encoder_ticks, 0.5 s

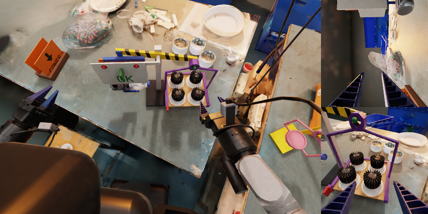R joints 49 -85 -27 -133 40 6 25, 403 -332 199, 89 32 -32, 36 -93 4, 71. L joints 34 37 15 -134 -51 -16 86, 367 273 219, 91 -42 -1, -1 0 -100, 36. Camera 146 -165 762, 35 4 -94, 11 -99 0
2606,1076,1739,535,2498,2121,2333,71,2431,2472,2217,519,1466,1867,3031,36

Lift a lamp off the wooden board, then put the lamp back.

2671,1116,1670,513,2500,2088,2325,72,2431,2472,2217,519,1466,1867,3031,36
